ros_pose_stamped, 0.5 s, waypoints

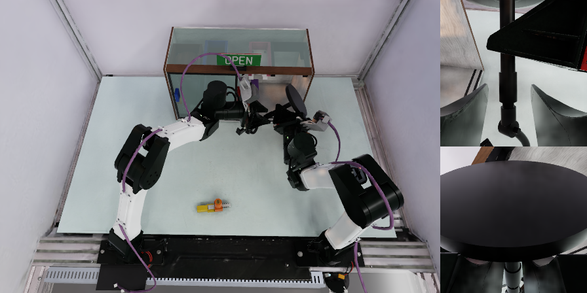R 417 -167 211, 99 -4 15, 10 -62 -78, 15. L 405 -121 186, 14 -99 -10, -99 -14 -1, 45. Camera -169 6 955, 51 2 -86, 2 -100 -2
right_pose: {position: {x: 0.4173, y: -0.1670, z: 0.2109}, orientation: {x: -0.581, y: 0.295, z: -0.689, w: 0.319}}
right_gripper: {position: 0.0148}
left_pose: {position: {x: 0.4051, y: -0.1206, z: 0.1864}, orientation: {x: 0.557, y: -0.489, z: 0.508, w: 0.439}}
left_gripper: {position: 0.0451}

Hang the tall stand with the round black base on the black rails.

right_pose: {position: {x: 0.4126, y: -0.1788, z: 0.2101}, orientation: {x: -0.607, y: 0.177, z: -0.753, w: 0.182}}
right_gripper: {position: 0.0000}
left_pose: {position: {x: 0.3972, y: -0.0681, z: 0.1939}, orientation: {x: 0.561, y: -0.490, z: 0.508, w: 0.433}}
left_gripper: {position: 0.0462}
